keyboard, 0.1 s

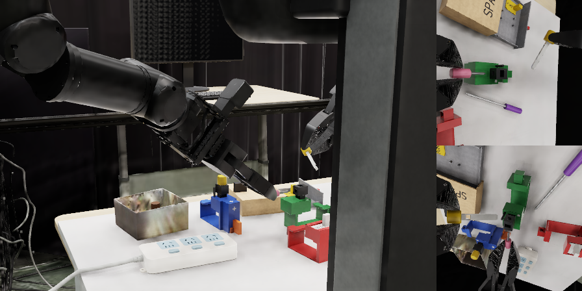R 192 255 1131, -67 69 -27, -50 -69 -52, 17. L 99 320 1013, 68 64 36, 47 0 -88, 12. Camera 400, 0 21 98, 100 0 0

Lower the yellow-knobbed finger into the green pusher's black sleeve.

R> a2 r3 s7 i4 q5 j4 x17 L> x12
